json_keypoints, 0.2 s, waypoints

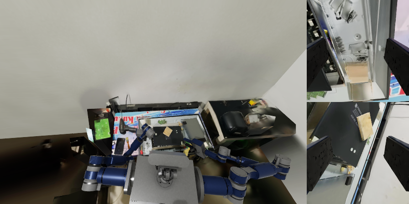R 344 -220 157, 57 64 -52, 34 39 85, 60. L 379 146 108, 15 3 -99, -2 100 2, 66. Camera -90 54 1206, 64 4 -77, 7 -100 1
{"right": {"points": [276.0, -296.2, 219.5, 330.8, -235.4, 123.2, 357.9, -204.0, 191.4]}, "left": {"points": [360.9, 143.1, 226.4, 378.1, 189.4, 108.8, 379.4, 103.1, 106.7]}}

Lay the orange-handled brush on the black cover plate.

{"right": {"points": [276.1, -296.2, 219.6, 331.0, -235.4, 123.3, 358.0, -204.0, 191.6]}, "left": {"points": [355.4, 160.5, 224.7, 369.0, 203.7, 106.7, 373.5, 124.6, 104.9]}}
